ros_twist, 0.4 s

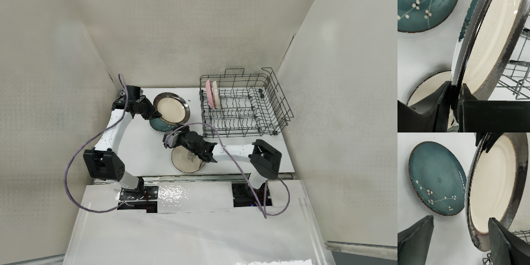R 275 102 215, 65 74 -16, 55 -32 77, 55. L 365 194 229, 55 -35 -76, 32 -75 58, 9. Camera -182 2 952, 51 -3 -86, -3 -100 2

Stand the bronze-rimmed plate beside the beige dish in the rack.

right_twist: {linear: {x: -0.001, y: 0.000, z: 0.002}, angular: {x: -0.01, y: 0.00, z: 0.00}}
right_gripper: {position: 0.055}
left_twist: {linear: {x: 0.001, y: 0.000, z: 0.000}, angular: {x: 0.00, y: 0.00, z: 0.00}}
left_gripper: {position: 0.000}
